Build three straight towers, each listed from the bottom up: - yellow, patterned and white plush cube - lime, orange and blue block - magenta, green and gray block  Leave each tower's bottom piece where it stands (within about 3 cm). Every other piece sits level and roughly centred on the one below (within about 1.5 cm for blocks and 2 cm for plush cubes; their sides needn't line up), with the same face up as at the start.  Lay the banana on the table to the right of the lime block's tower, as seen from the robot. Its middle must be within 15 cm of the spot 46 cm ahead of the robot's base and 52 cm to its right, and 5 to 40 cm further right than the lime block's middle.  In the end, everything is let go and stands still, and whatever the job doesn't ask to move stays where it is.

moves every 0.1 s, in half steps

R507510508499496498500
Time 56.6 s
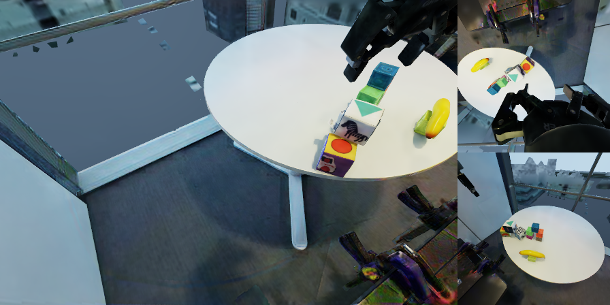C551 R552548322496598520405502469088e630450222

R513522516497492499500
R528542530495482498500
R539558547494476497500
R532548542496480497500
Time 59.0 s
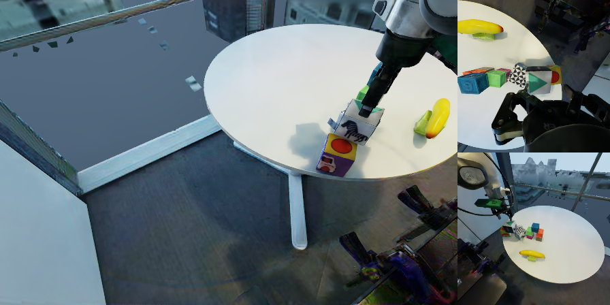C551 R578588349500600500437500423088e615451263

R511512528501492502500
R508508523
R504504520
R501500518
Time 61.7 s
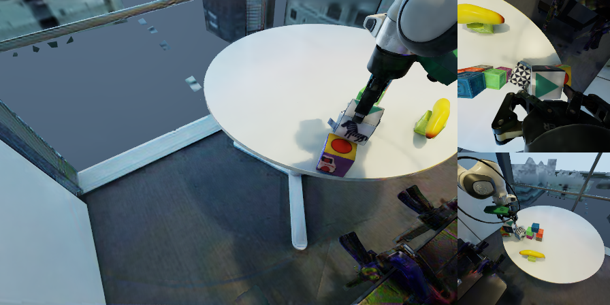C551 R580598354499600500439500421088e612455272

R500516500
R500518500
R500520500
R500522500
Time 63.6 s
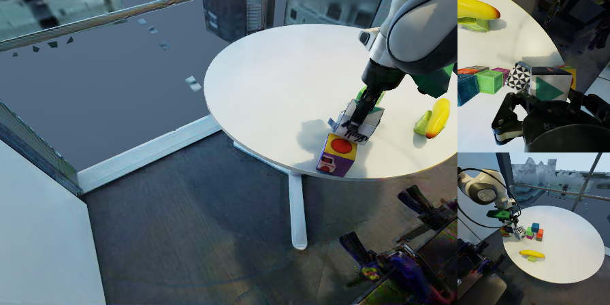C551 R580605354499600500439500421088e610458277

R500500500499500498460
R500500500499500498460
R500500500499500498460
R500500500499500498460
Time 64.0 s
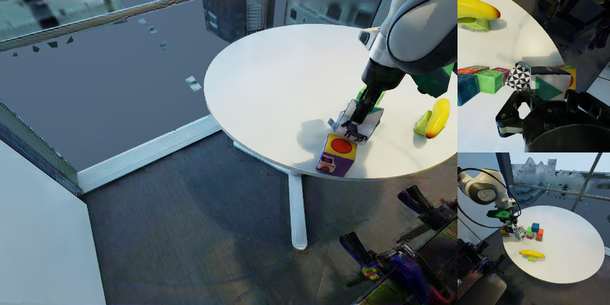C551 R580604355499600501439500421070e610458277

R501500497499500498460
R501500497499500498460
R501488497499500498460
R501476497
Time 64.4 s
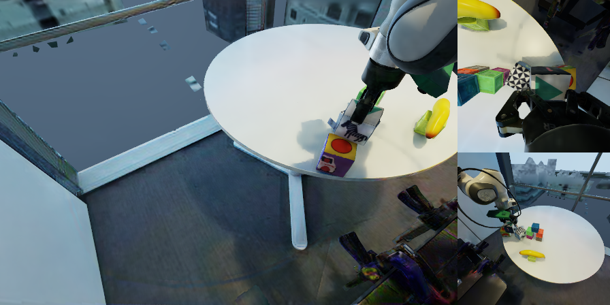C551 R580604355499600500439500421070e610457277

R495456503499492498490
R489436508499484498490
R478438519500468500490
R470448525500456500490
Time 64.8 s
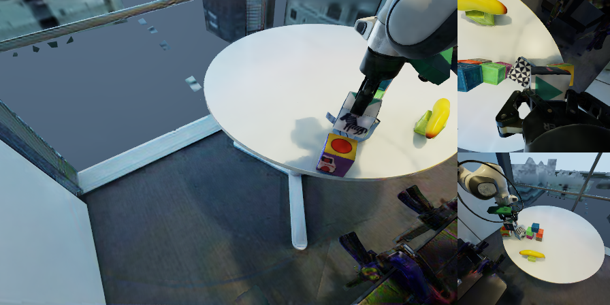C551 R577599357499600500446500416070e610457275

R466472530500448500490
R465490532499446498490
R465508537499446498490
R465520541498444496490
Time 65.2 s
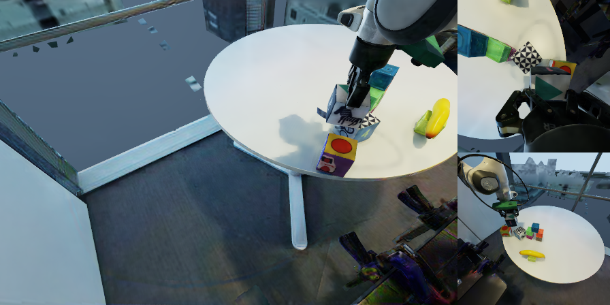C551 R571596361499600501470501405070e609458277

R465526544496444497490
R464528547496444497490
R461528550497442499490
R461530550499442498490
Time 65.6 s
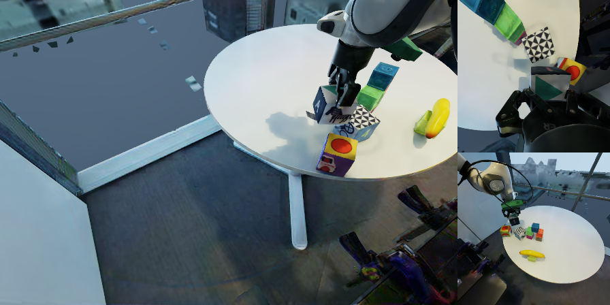C551 R565599366499600500494500400070e607461282

R460534549499442498490
R460538549499444498490
R463554545497448499490
R468566542497454499490
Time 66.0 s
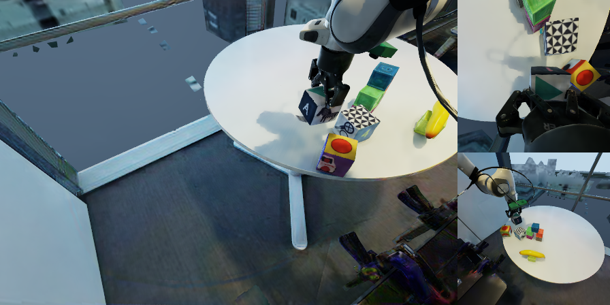C551 R559605373499600500525500403070e604468290

R479556532497466499490
R487558523499480498490
R493552517500490500490
R496548514502494499490
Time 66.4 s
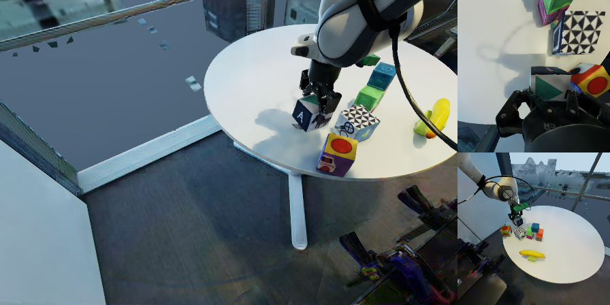C551 R557614375500600498534498406070e602474296

R498542513
R498532513
R498526513
R498520513
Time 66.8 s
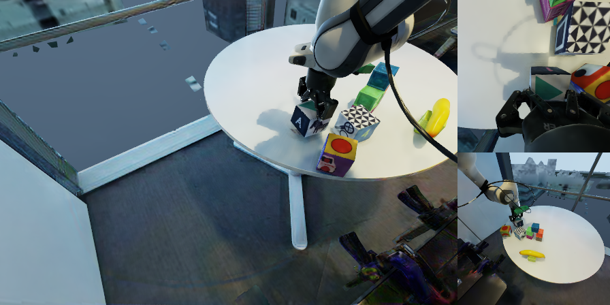C551 R557619375500600497535497406070e601477299

R499520512
R499520512
R499522512
R501520511
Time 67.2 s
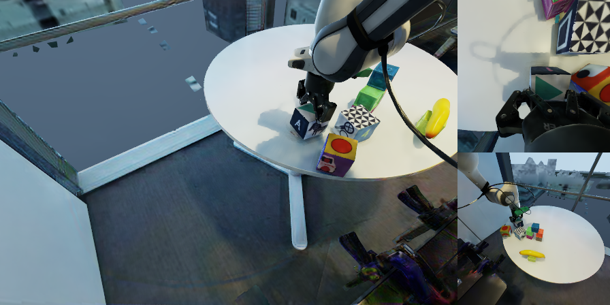C551 R556621375500600497535497406070e600478300

R501516511
R501510511
R501504511
R501502511
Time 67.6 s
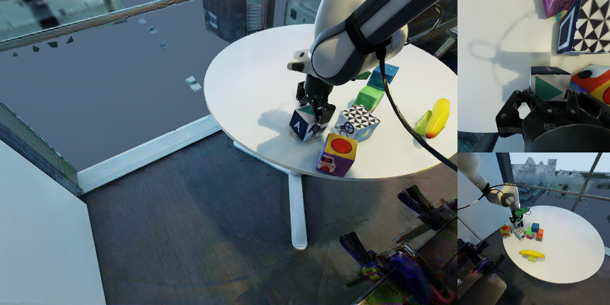C551 R556623375500600497535497406070e600479301

R501502511
R502502508
R503502505
R502502504
